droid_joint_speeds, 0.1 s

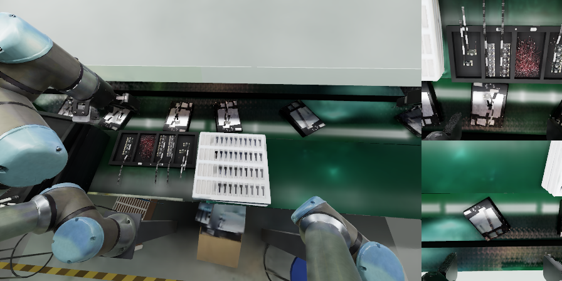R joints 46 -127 111 -96 -71 -40, 373 -469 543, 46 0 -89, 0 100 1, 88. L joints 52 -117 117 -103 -81 -36, 389 333 447, 28 0 -96, 0 100 -1, 87. Camera 80 5 886, 43 7 -90, 7 -100 -4

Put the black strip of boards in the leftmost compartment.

done
